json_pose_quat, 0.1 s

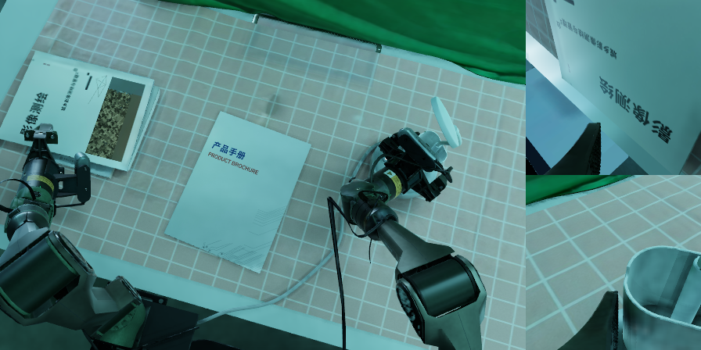R 458 -179 69, 74 -53 -40, -58 -82 1, 87. L 237 539 86, 67 43 -61, -67 -1 -74, 95. Camera 23 31 1032, 29 9 -95, 30 -96 0
{"right": {"position": [0.458, -0.179, 0.069], "rotation": [0.171, 0.799, -0.250, 0.519], "gripper": 0.087}, "left": {"position": [0.237, 0.539, 0.086], "rotation": [0.422, -0.697, 0.563, -0.137], "gripper": 0.095}}

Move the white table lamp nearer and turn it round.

{"right": {"position": [0.462, -0.175, 0.070], "rotation": [0.160, 0.800, -0.246, 0.523], "gripper": 0.068}, "left": {"position": [0.238, 0.539, 0.086], "rotation": [0.422, -0.696, 0.564, -0.137], "gripper": 0.096}}
